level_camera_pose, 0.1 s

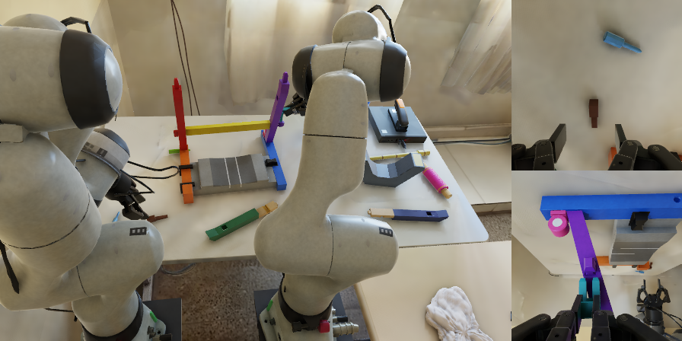R 156 738 938, -86 49 -17, 19 0 -98, 14. L -260 852 608, 36 93 14, -36 0 93, 58. Camera 922, 5 74 67, 100 -7 0
R539685485414549483519500402014 L435713402536593514464500593058

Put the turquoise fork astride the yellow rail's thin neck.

R538685484414549484519502402000 L435713402535593514464500593058
